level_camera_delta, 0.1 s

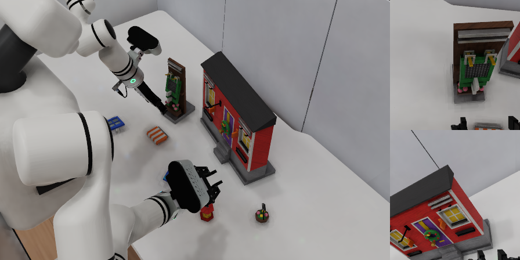R 43 828 618, 56 46 69, 48 50 -72, 22. L -110 885 918, 31 91 29, 68 1 -73, 61. Camera 989, 0 73 68, 100 0 0

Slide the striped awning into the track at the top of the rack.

R500500500500500500499 L489516481495504506501
